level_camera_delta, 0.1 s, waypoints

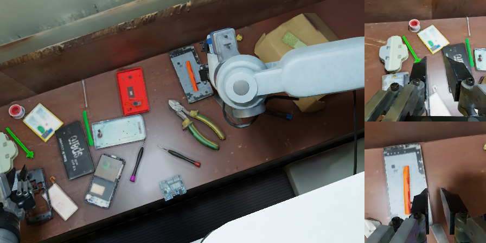R 70 957 370, -12 89 44, 96 0 26, 17. L -331 854 107, -14 69 71, 97 -5 24, 21. Camera 1029, 0 97 24, 100 0 0

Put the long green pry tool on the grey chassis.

R527490504498499499523 L494517507493492497498
